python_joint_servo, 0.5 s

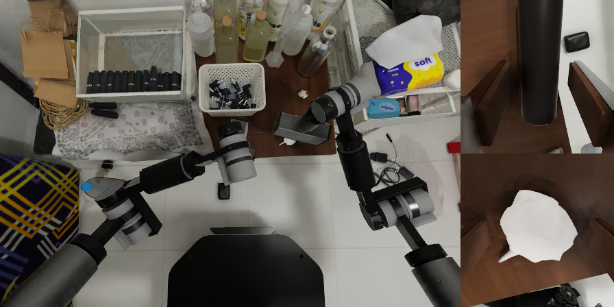R joints 147 -100 -113 -64 15 120 43, 579 -145 21, 0 -1 -100, -26 -97 0, 60. L joints -129 -108 154 -79 -33 106 31, 529 29 22, -2 -8 -100, -97 26 0, 35. Torso joints 203. Base. Camera 411 51 816, 15 0 -99, -1 -100 0
right.servo_j([2.563, -1.749, -1.965, -1.122, 0.264, 2.090, 0.758])
right.gripper.move(0.060)
left.servo_j([-2.259, -1.882, 2.694, -1.375, -0.569, 1.845, 0.541])
left.gripper.move(0.035)
torso.move(0.203)
base.move(0.000, 0.000, 0.000)

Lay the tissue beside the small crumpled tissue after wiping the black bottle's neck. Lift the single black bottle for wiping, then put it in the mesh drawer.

right.servo_j([2.560, -1.747, -1.965, -1.110, 0.265, 2.084, 0.755])
right.gripper.move(0.000)
left.servo_j([-2.239, -1.897, 2.679, -1.362, -0.534, 1.855, 0.562])
left.gripper.move(0.000)
